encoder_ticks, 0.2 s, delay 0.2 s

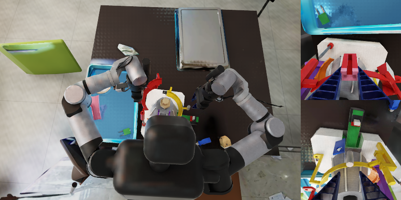R joints -60 -71 36 -108 -100 89 46, 346 -183 264, -3 26 -97, -100 -6 2, 37. L joints -97 55 -71 -96 103 91 -63, 366 109 276, -7 3 -100, 100 -3 -7, 28. Camera -47 22 1341, 35 2 -94, 4 -100 -1
1364,1237,2455,823,914,3062,2573,37,945,2678,1239,961,3219,3088,1326,28

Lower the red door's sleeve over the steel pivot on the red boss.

1349,1226,2468,824,901,3056,2570,38,943,2713,1219,883,3197,3019,1297,0
